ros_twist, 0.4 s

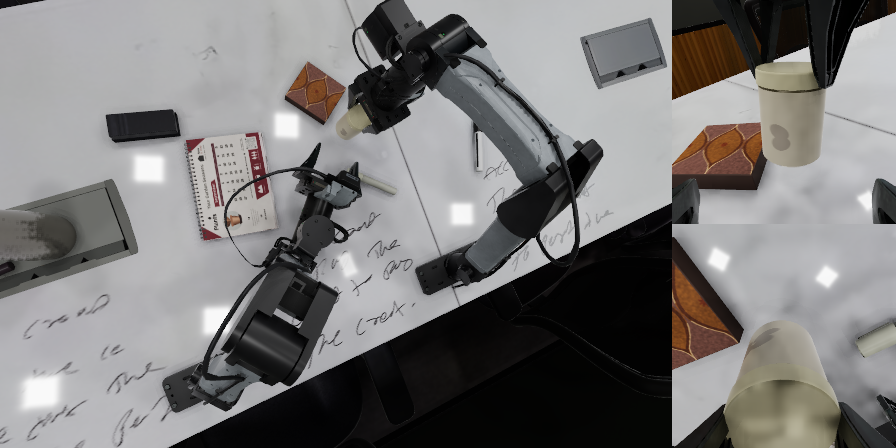R 377 -145 123, 0 21 -98, -98 -21 -5, 51. L 320 -78 84, 75 -66 -6, -66 -73 -17, 84. Camera 210 136 775, -2 -23 -97, -35 -91 22

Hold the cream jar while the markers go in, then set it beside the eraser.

right_twist: {linear: {x: 0.001, y: 0.000, z: 0.001}, angular: {x: 0.00, y: 0.00, z: 0.00}}
right_gripper: {position: 0.011}
left_twist: {linear: {x: 0.000, y: 0.000, z: 0.000}, angular: {x: 0.00, y: 0.00, z: 0.00}}
left_gripper: {position: 0.085}
